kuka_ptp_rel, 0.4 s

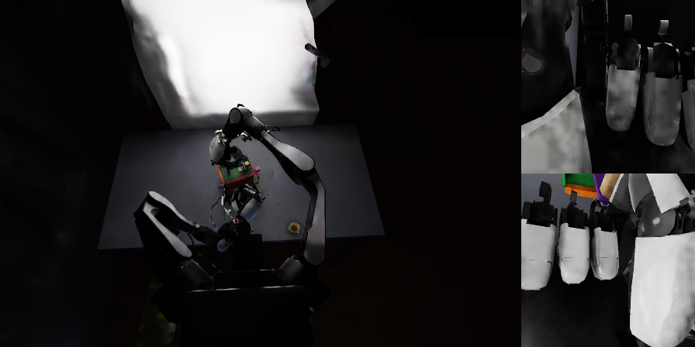R joints 3 -111 115 -144 80 57, 430 29 188, -54 -44 -72, 6 -87 48, 0, tips 40 85 66, 40 61 72, 24 76 9, 40 74 -4, 55 72 -17. L joints 58 -95 50 165 75 9, 357 12 111, 80 6 -60, 32 -88 34, 22, tips 33 -94 72, 32 -46 74, 19 -71 12, 33 -72 -1, 47 -71 -13. Camera -169 -33 1194, 48 -3 -88, -4 -100 1

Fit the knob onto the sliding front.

R: PTP_REL {A1 0.00, A2 -0.03, A3 0.17, A4 0.02, A5 0.07, A6 -0.11}
L: PTP_REL {A1 -0.33, A2 0.81, A3 0.31, A4 0.04, A5 -0.55, A6 -1.09}
L: GRIP(0.0)
